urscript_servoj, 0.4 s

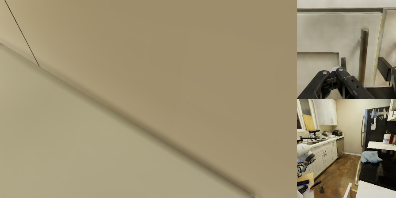R joints 61 94 41 -87 114 137 -16, 653 269 -298, 72 67 -15, 68 -73 -2, 56. Camera -106 -1218 1119, 20 72 -66, 96 -26 0
servoj([1.0709, 1.6435, 0.7115, -1.5118, 1.9953, 2.3861, -0.2742])
rq_move(92)

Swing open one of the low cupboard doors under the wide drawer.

servoj([1.1238, 1.6706, 0.7100, -1.4520, 2.1047, 2.3777, -0.3431])
rq_move(93)
